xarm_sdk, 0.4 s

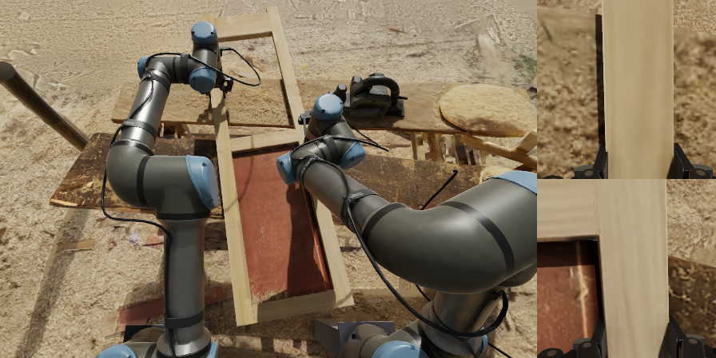R 603 -176 22, 1 0 -100, 14 -99 0, 50. L 891 171 17, 9 2 -100, 14 -99 -1, 51. Camera 154 -10 932, 38 -2 -92, -1 -100 1
right.set_servo_cartesian([603.0, -175.6, 22.1, 179.9, -0.8, 8.1])
right.set_gripper_position(490)
left.set_servo_cartesian([891.0, 170.9, 17.1, -179.6, -5.0, 8.2])
left.set_gripper_position(494)

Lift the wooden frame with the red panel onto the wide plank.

right.set_servo_cartesian([601.8, -175.0, 20.0, 179.9, -0.7, 8.1])
right.set_gripper_position(846)
left.set_servo_cartesian([890.2, 169.3, 14.9, -180.0, -5.0, 8.2])
left.set_gripper_position(850)
